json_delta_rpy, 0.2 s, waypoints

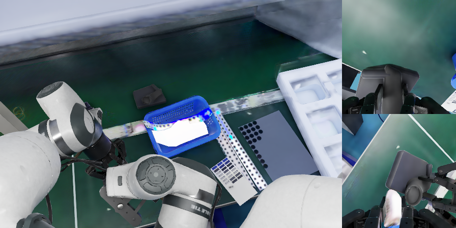R 273 172 194, 25 14 -96, 80 52 29, 27. L 337 222 150, -38 -24 -89, 53 -85 0, 37. Camera 37 141 1045, 44 -13 -89, -29 -96 0

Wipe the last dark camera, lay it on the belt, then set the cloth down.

{"right": {"position": {"x": -4.2, "y": -16.6, "z": -27.1}, "rotation": {"roll": -2.1, "pitch": 3.5, "yaw": 0.0}, "grip": 0.00}, "left": {"position": {"x": 23.0, "y": -1.6, "z": -12.6}, "rotation": {"roll": -0.6, "pitch": -1.2, "yaw": -2.1}, "grip": 0.00}}
